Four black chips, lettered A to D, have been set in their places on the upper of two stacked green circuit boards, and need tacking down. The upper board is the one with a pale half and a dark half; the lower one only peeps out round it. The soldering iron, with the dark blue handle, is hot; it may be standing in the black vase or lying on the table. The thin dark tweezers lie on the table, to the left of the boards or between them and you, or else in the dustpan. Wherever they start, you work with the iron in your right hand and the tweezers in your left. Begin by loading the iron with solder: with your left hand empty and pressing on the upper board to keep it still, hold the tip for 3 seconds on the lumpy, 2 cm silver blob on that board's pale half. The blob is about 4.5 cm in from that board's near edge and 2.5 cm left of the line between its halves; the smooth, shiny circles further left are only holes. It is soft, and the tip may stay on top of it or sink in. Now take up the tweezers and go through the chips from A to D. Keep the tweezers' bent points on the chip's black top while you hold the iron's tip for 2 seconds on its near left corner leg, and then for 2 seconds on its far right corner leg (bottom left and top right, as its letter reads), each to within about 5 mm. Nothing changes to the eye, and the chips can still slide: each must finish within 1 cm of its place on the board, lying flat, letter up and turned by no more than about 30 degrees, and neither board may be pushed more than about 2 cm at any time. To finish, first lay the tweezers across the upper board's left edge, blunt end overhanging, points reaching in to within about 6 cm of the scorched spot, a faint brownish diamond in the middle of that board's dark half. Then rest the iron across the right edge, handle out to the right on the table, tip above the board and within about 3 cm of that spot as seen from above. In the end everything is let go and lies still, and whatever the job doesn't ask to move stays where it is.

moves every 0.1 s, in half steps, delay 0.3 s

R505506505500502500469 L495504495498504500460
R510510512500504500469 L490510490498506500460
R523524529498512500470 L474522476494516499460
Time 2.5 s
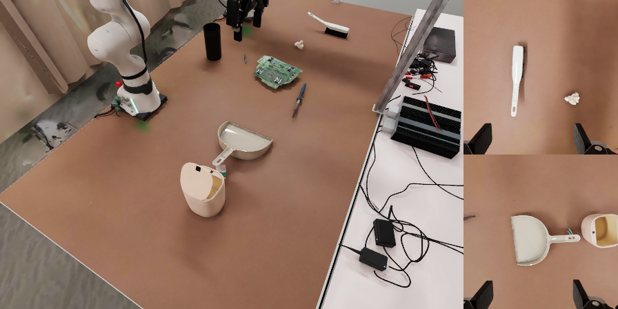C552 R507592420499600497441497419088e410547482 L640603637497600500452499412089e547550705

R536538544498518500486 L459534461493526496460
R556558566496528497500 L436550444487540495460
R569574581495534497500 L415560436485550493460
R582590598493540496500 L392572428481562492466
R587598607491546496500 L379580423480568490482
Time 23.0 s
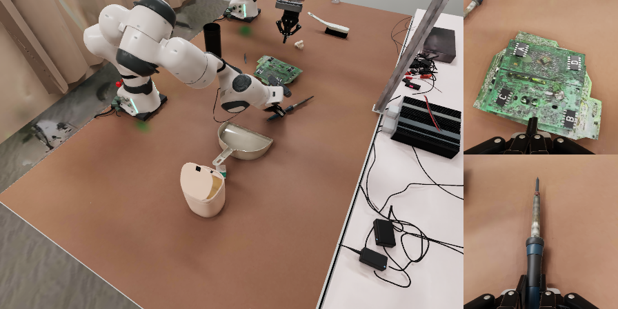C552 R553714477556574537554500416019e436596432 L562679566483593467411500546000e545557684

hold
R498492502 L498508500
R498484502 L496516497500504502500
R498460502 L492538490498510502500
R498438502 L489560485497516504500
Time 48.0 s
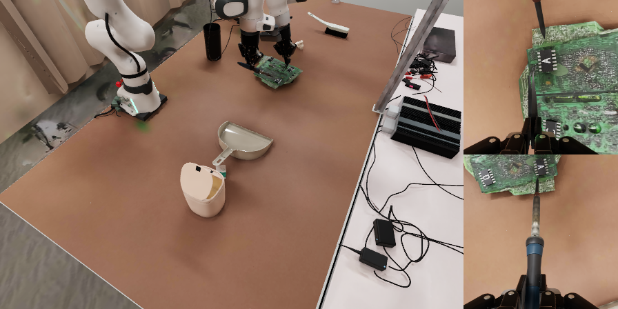C552 R516671502504600505562501421019e411548480 L565691542528594480439534572008e555578662

hold
R503500505 L500502498
R507502507 L499504496
R515502517 L499506496
R524504525 L497508493
R531504529 L497510493
R539500528494500499490 L497512493
R542496527493502496490 L498516491
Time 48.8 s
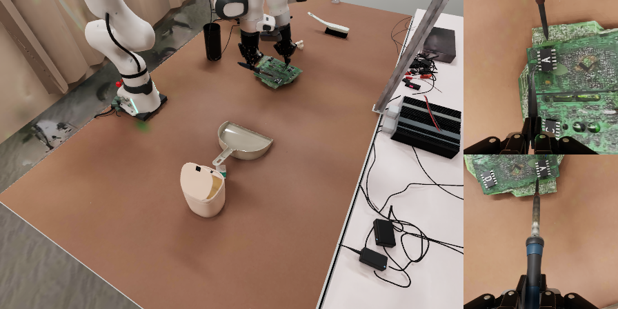C552 R516672505503600508562504422019e412548480 L565691542528594480438533571008e555578662

R538496524493502496490 L498518491
R530500514494504499490 L498522489
R522506511 L496526489
R515510505 L496526487
R512512502 L495524485
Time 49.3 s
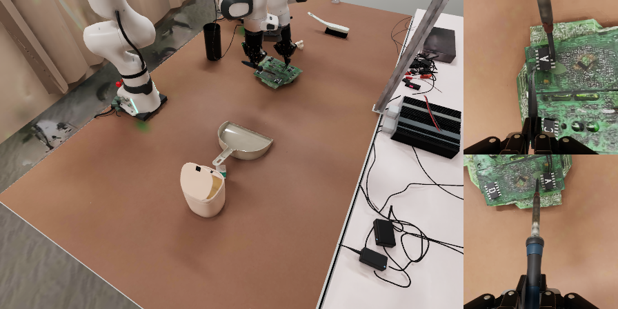C552 R520673510504600506563501423019e417550481 L565692543528594480438533572008e555578662

R512510502 L495522483
R512508502 L495518483
R512504502 L495516483
R512502502 L495514483
R512500502 L495514483
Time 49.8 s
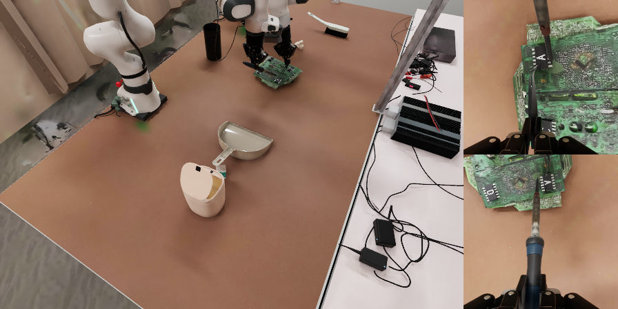C552 R521676510504600506563503423019e419551479 L565694543527594481438532572008e555579662

R512500502 L497514483
R512500502 L499510484
R512500502 L503504484
R510500502 L505498487
R506500501 L504496491
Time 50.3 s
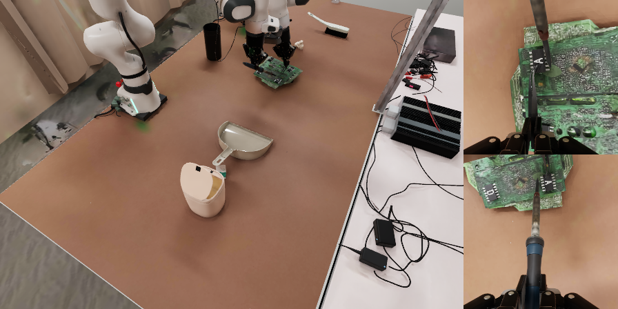C552 R521676510504600506563502422019e420551479 L564695543526594480438532572008e555580661

L505496497
hold
L501500504
R496498499 L501500506
R496498499 L499500506
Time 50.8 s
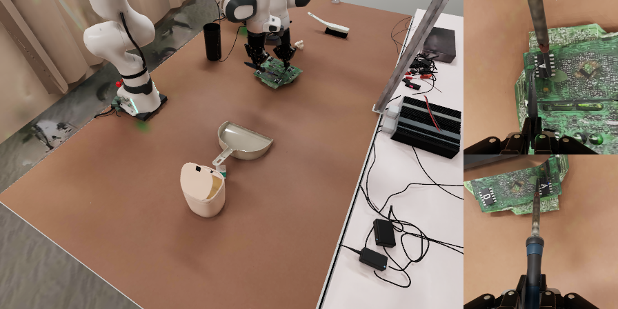C552 R523676510505600506562502421019e421552478 L565695540527594479439534571008e555581660

L499500506
L499500506
L499500506
L499500506
L499500506
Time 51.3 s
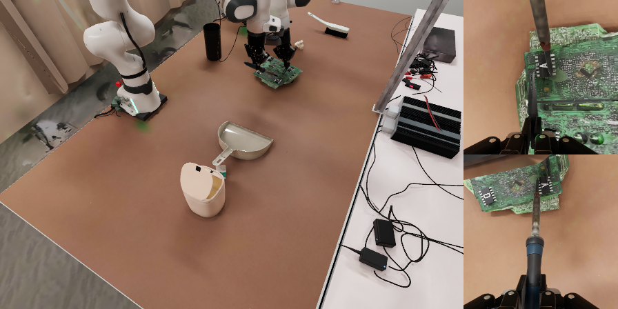C552 R523676510504600506562502421019e421552478 L565695540527594479439534571008e555581660

L499500504
L499502506
L499504506
R500500500 L498508508
R500502500 L500510508
R500504500 L501510506
R500508500 L501510504
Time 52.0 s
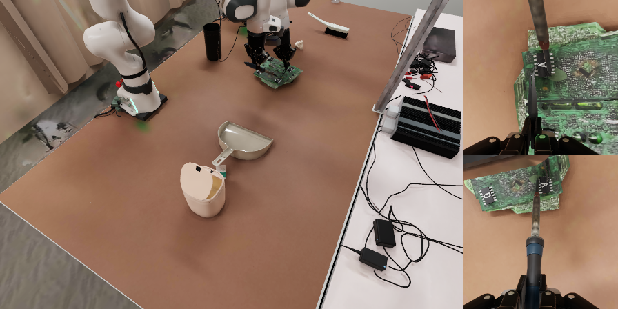C552 R523676510504600505562502422019e421552478 L565696541527594480439533572008e555581660

R500510500 L500508502
R500512498 L500506502
R500512498 L498506502
R500512498 L498506500
R500512498 L498506500
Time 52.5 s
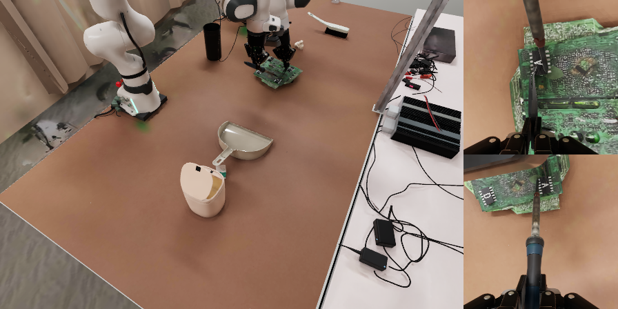C552 R523676511504600504562501422019e421552478 L565697542528594480439533572008e555581660

R500512500 L498504500
R500514500 L498504498
R500514500
R502512502
R502510502
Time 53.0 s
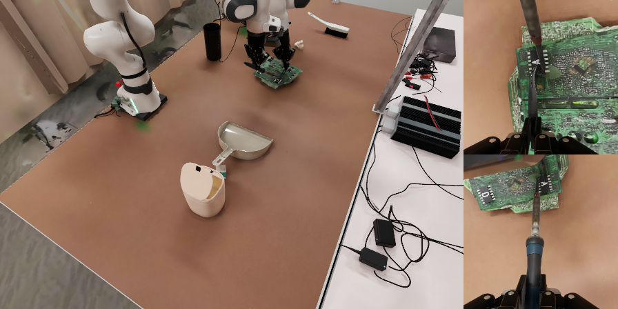C552 R522677510504600504562501421019e421552478 L565698542528594480439533572008e555581660

R503506505
R503504505
R504504503
R504504503
R504504503
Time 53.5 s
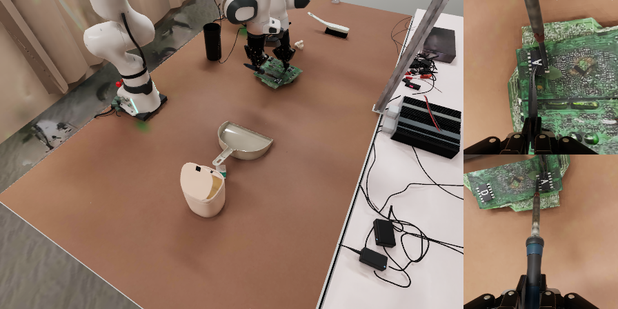C552 R522678510503600504562501421019e422552477 L565698542527594480439533572008e555581660

hold
hold
hold
hold
hold
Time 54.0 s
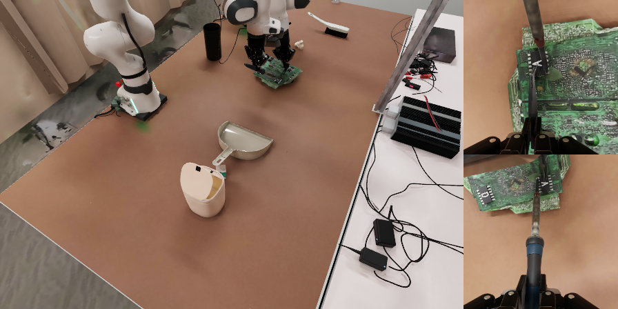C552 R523678511504600505562502421019e422553476 L564698542527594479439533572008e556581660

L502502500
L502504500
L502504500
L502504500
L502504502
L504504503
L504504503
L504504503
L502504502
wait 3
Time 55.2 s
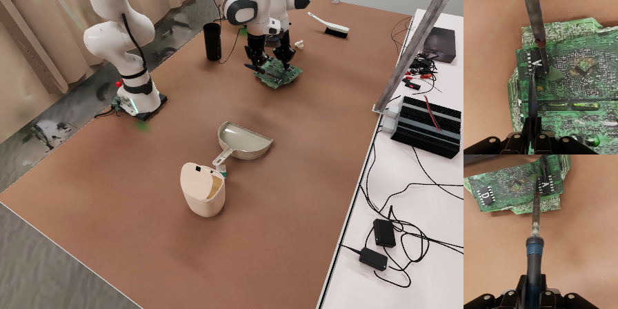C552 R523679511504600506562502421019e422553476 L565699542527594479439533572008e556581660

hold
hold
hold
L502500500
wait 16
R500492500
R500486500
R498476502
R495466505
R490464498
R484464491
R485472475
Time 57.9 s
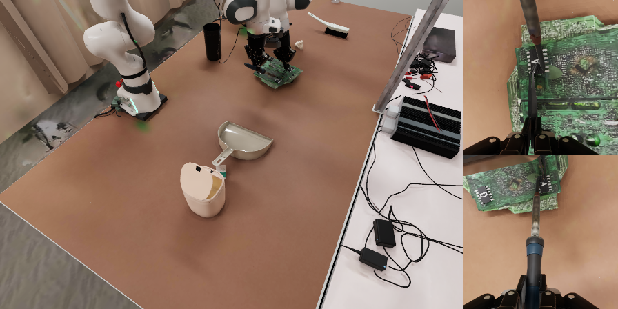C552 R523677510505600504562500421019e421552478 L565699542527594479439533571008e556582660

R487480461
R496494458
R505504464505496503490
R508510481507496504490
R508512491507496504490
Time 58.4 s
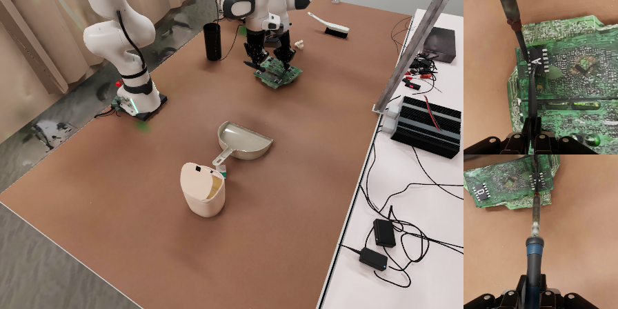C552 R522673503506600502561498421019e417550481 L565699542527594479439533571008e556582660

R509514506508494502490
R509514516510494502490
R508514520510494502490
R510514520510494502490
R511512518510496502490
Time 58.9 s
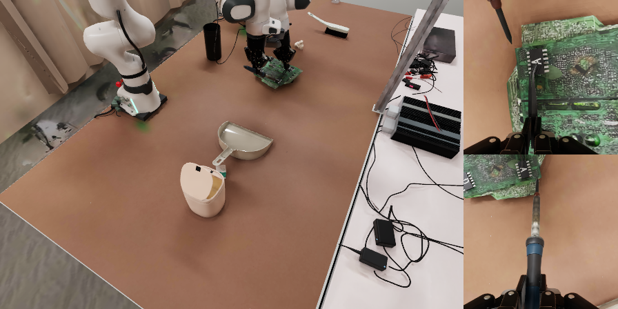C552 R522674499505600500560497420019e417550481 L565699542527594479439533571008e556582660

R510512520510496500490
R511508518512498500490
R513508519510498500490
R511508518510498500490
R513508519510498500490
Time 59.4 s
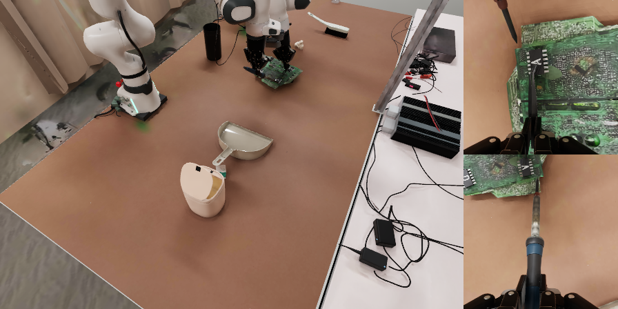C552 R522675499504600500561498421019e418550480 L565699542527594479439533572008e556582660

R511506518510498500490
R509504514508498502490
R509500508506500501490
R507496504
R506494501
R500494498
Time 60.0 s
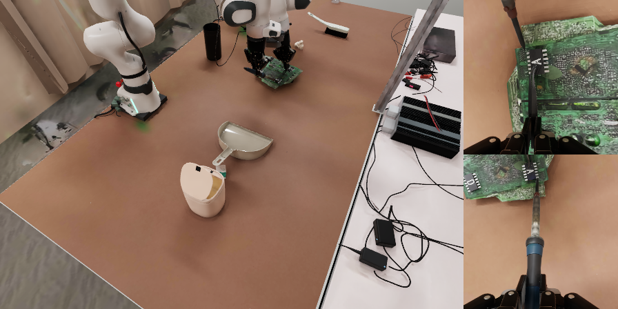C552 R522677502504600505562501422019e419551477 L565699542527594479439533572008e556582660

R496494497
R495496497
R495498497
R495498497
R495496495
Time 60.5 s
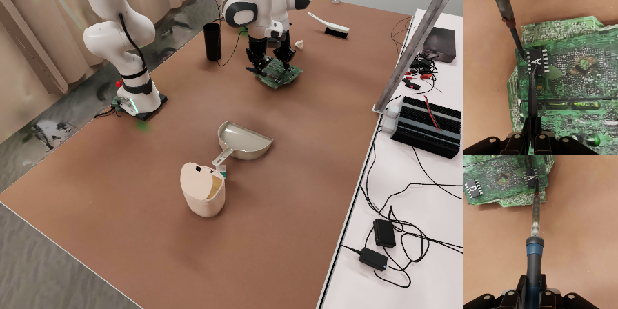C552 R524677502505600506562502422019e420552475 L565699542527594479439533572008e556582660

R497496495
R499496496
R499496496
R499498496
R497498495
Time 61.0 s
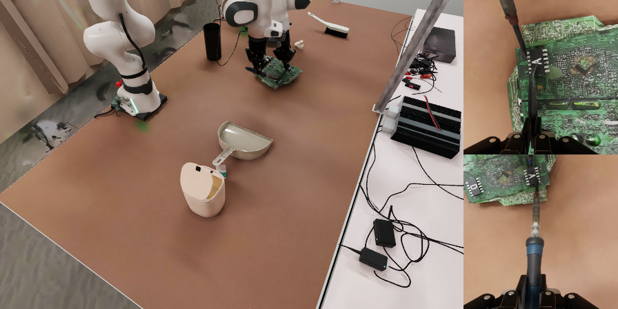C552 R523677502504600506562502422019e420552476 L565699542527594479439533572008e556582660

hold
hold
hold
R498502502
R497504504
R497504504
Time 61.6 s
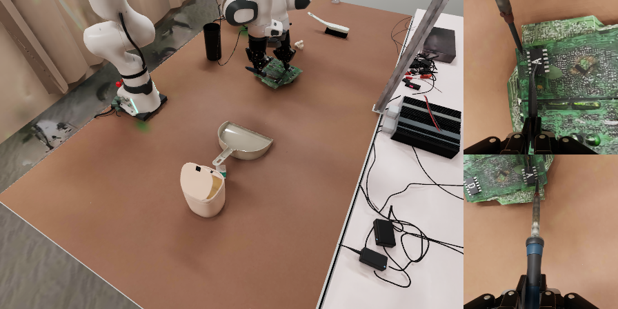C552 R523676501504600504562501422019e420552477 L565699542527594479439533572008e556582660

R498506502
R498508502
R498510500
R498512498
R498514498
R498514498
R500514500
R502512500
R504512501
R505510503
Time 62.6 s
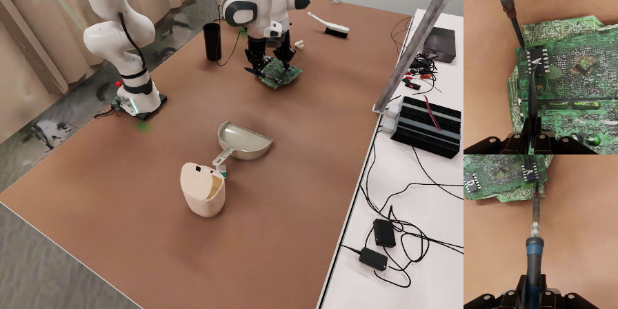C552 R522677501503600504562501421019e420551477 L565699542527594479439533572008e556582660

R505512503
R507512504
R507512504
R507512504
R507512504
R507512504
R507512505
R507510505
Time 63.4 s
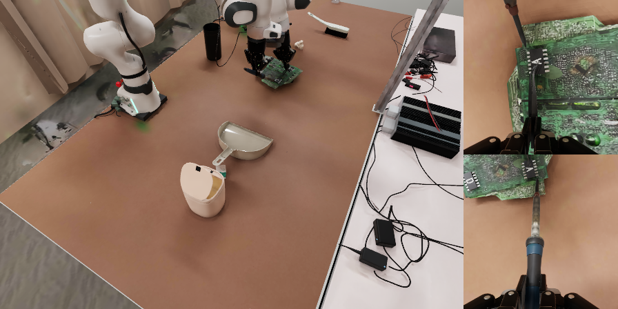C552 R522678501503600504561502421019e420552477 L565699542527594479439533572008e556582660

R505506507
R503504505
R504502503
hold
L498500500500500500493
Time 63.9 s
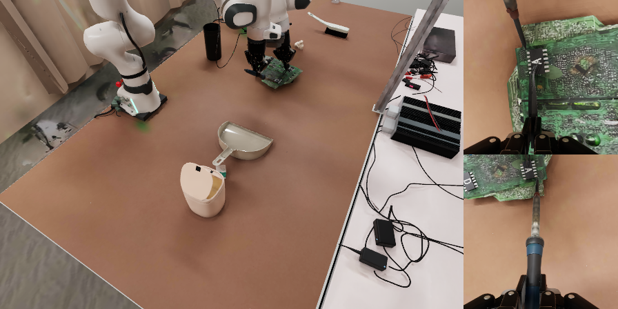C552 R522679501504600505562501421019e421552476 L565699542527594479439533572007e556582660

R502496500 L498500500500500500494
R502496498 L498500500500500500494
R502496498
R502496498
R502496498
R502496498
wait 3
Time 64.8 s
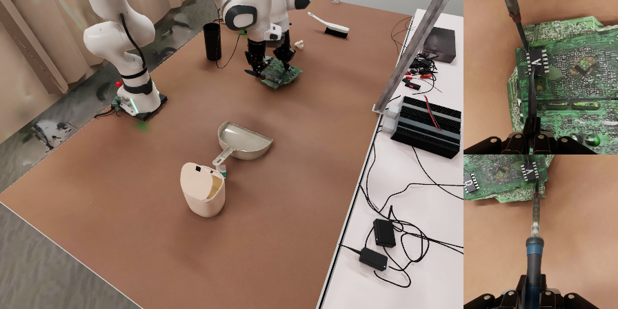C552 R523679501504600505562502421019e421552475 L565699542527594479439533572006e556582660

hold
hold
L500502500
L500504500
L502504500
L502504500
L502504500
L502504500
L504504501
L504504501
L504504501
L504504501
L504504501
L504504501
L504504501
L504502501
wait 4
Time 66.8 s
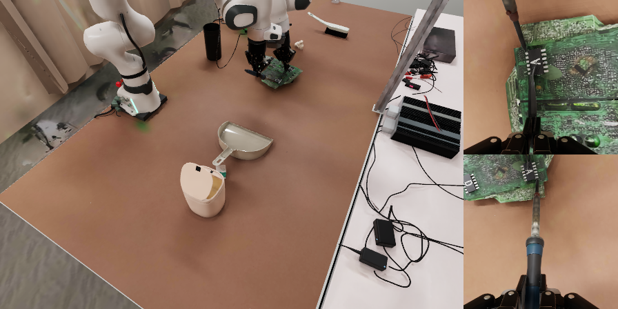C552 R523679501504600505562502421019e421552475 L565700542527594480438533572006e556582660

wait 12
R500492500 L500492502
R500486498 L500486502
R501476496 L500476502
R500468492 L500466502
R496464501 L497456516
R489462514 L496450532
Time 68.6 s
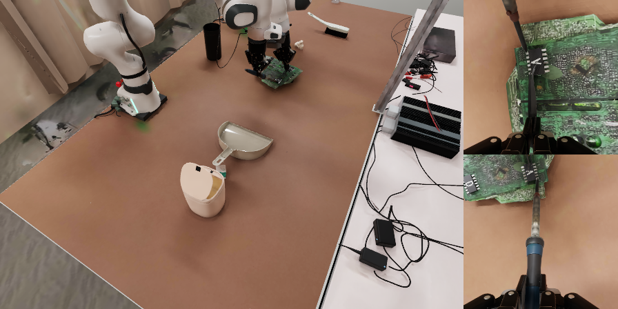C552 R523678501504600505562501422019e420552476 L565700542527594479439533572006e556581660

R478460540 L494448570
R469458561 L491450608
R461464584 L486456644
R455476595494496499490 L483464668
R458494600488498498490 L482478682504494503494
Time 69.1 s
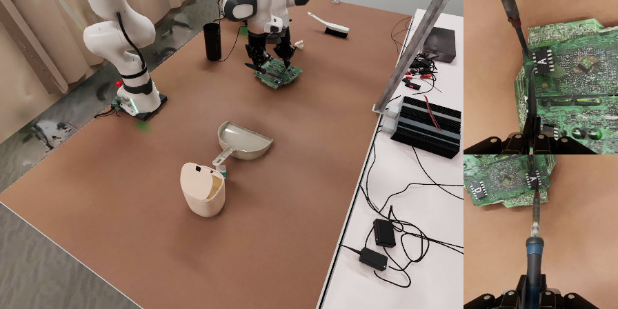C552 R522671507504600508561504421019e416550483 L565694544528593478440535572006e555576664

R463502605485498495490 L481488688504494501494
R475504617489498494490 L482498672504492501494
R483508625497502495490 L483502656502492500494
R499510620 L489504616500492500494
R519508612505504497490 L494502582500492500494
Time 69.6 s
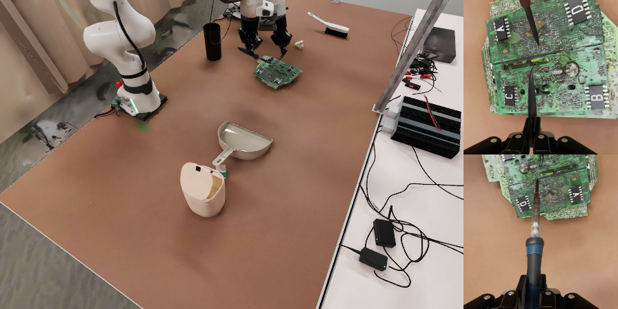C552 R514668530503600504563502423019e409548505 L562692569526594478441534574006e552563677

R538504583505504495490 L500502549498494498494
R549506559501504494490 L505502527498494498494
R550508534 L505502517498494498494
R548506524 L506504513498494498494
R542502513 L506502511
